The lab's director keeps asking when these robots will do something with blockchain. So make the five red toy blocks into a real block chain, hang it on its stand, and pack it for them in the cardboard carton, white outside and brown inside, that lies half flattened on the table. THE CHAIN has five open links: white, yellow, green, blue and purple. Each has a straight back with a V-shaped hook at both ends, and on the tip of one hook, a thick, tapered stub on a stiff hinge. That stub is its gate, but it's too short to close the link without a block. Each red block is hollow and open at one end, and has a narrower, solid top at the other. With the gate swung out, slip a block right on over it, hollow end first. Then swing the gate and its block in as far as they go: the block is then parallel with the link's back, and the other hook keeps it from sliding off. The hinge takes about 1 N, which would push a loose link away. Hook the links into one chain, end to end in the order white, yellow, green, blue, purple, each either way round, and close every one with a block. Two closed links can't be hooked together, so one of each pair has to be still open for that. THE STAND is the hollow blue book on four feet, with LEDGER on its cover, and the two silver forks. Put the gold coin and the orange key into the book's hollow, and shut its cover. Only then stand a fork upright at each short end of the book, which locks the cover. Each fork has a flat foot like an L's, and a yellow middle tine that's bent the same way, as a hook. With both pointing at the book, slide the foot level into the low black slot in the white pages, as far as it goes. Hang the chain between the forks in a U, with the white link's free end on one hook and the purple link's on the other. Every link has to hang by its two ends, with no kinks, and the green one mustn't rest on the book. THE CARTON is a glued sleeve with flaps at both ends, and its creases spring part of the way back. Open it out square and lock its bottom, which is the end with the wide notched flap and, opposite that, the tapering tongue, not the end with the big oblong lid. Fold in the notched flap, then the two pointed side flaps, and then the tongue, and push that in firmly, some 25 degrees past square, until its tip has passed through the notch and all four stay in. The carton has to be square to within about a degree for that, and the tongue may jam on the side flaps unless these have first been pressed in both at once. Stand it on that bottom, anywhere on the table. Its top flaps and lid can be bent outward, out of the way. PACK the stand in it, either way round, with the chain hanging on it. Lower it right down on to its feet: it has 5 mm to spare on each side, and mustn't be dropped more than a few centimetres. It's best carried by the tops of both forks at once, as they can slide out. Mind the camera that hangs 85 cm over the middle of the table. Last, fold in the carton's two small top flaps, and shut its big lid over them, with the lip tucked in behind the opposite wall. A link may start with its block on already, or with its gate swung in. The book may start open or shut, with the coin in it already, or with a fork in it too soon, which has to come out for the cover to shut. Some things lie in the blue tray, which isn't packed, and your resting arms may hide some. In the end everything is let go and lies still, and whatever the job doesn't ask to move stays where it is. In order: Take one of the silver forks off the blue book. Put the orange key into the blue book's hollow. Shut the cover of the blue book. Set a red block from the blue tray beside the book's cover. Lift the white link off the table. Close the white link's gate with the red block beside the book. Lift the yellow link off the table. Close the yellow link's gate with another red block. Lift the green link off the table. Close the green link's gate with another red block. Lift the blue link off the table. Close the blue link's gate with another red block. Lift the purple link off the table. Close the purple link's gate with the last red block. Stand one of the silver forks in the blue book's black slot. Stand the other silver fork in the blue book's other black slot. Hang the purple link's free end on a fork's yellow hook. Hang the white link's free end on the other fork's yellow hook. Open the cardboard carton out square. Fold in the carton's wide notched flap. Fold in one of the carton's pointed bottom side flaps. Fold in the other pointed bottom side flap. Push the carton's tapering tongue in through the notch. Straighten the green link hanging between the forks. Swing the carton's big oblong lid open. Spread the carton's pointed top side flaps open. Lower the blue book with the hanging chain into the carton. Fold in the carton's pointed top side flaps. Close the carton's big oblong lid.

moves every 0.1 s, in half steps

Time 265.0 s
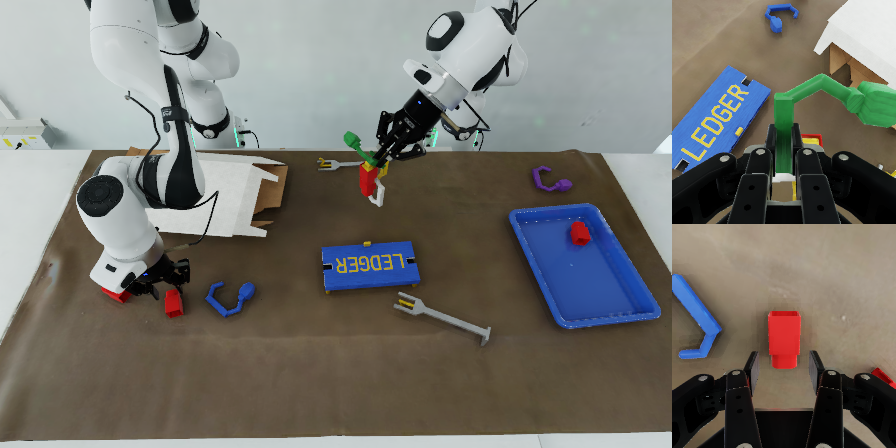C554 R410710354500600500404500471048e407599465 L525657406440574471445488583013e609586531

R502536486
R500534486
R500530486
R500532486
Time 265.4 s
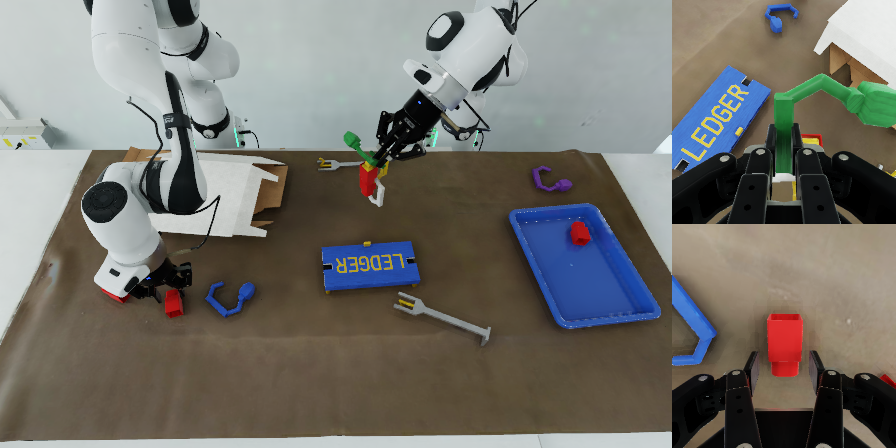C554 R411713354500600500404500471048e407600464 L525657406440574471445488583013e609586531

R500530488
R500530488
R500532488
R500528488
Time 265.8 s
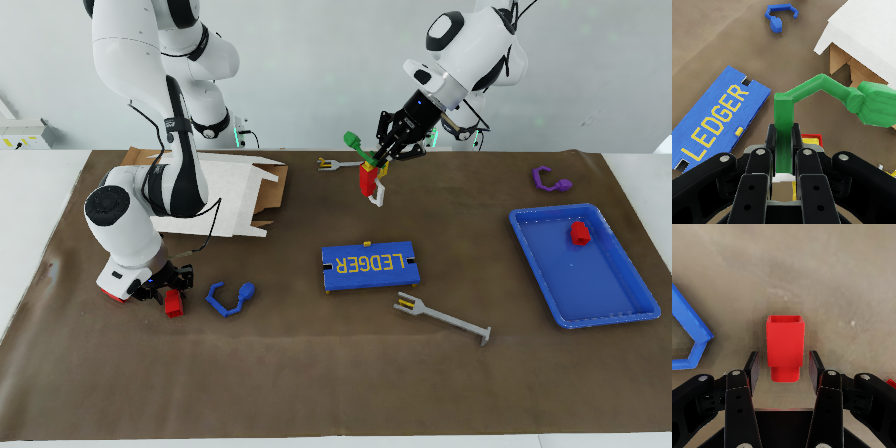C554 R411715354500600500404500471048e407601463 L525657406440574471445488583013e609586531

R500522488
R500518486
R500514486
R500514486
R500514486
R500514486
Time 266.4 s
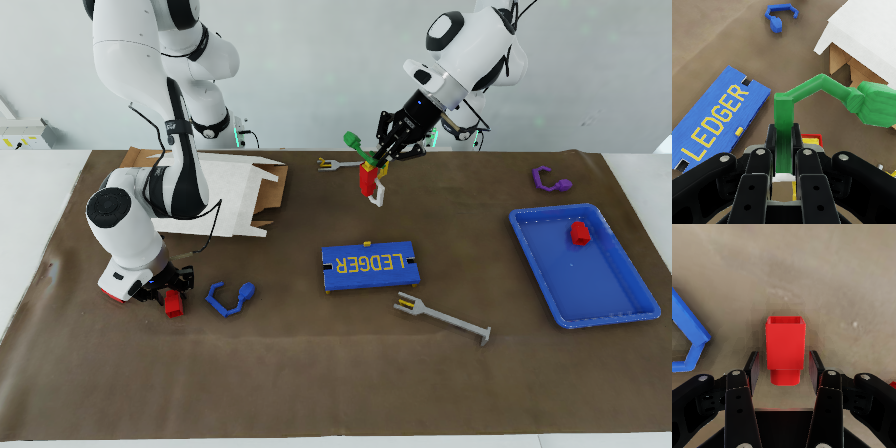C554 R411717354500600500404500471048e407601462 L525657406440574471445488583013e609586531

R500512486
R500508488
R500502488
R500498490
